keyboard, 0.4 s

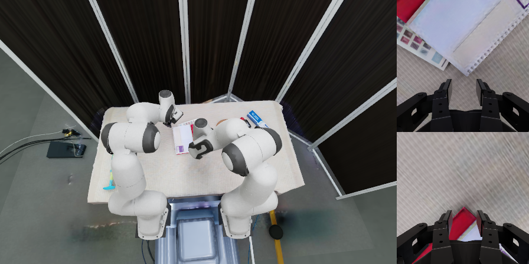R 22 1202 524, 0 100 0, -59 0 -81, 36. L -174 1179 700, 0 100 0, -59 0 -81, 36. Camera 1260, 1 88 47, 100 -1 0

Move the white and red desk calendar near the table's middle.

R> d1 f27 s2 L> d1 f27 s3
